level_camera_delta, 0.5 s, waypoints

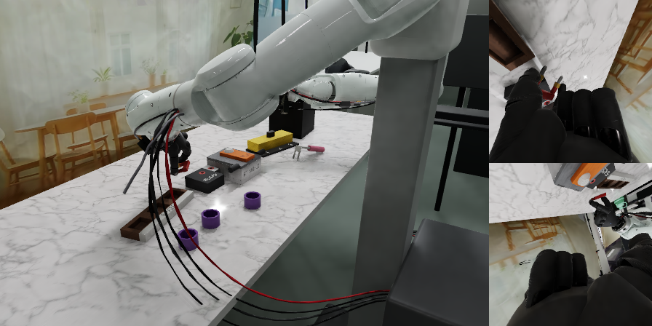R -6 294 1160, -64 31 -70, 77 31 -56, 98, tips -41 -79 205, -34 -202 203, -9 -122 125, 3 -126 100, 12 -121 79. L -203 424 984, -8 99 7, 1 -7 100, 49, tips -33 108 222, -26 168 204, -22 125 120, -8 126 111, 4 126 102. Camera 496, 0 39 92, 100 1 0

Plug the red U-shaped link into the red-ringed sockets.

R521475393550453505431t539466497i533539498 L613468510508486448486t500500500i500500500
